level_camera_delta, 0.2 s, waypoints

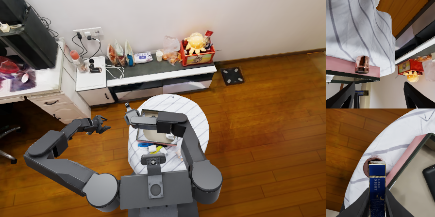R -215 1112 445, -10 98 19, 90 1 44, 19. L -398 1123 423, 55 77 33, -52 0 85, 64. Camera 1238, -1 90 43, 100 1 0

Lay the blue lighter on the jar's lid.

R475511508500508499481 L500500500500500500501
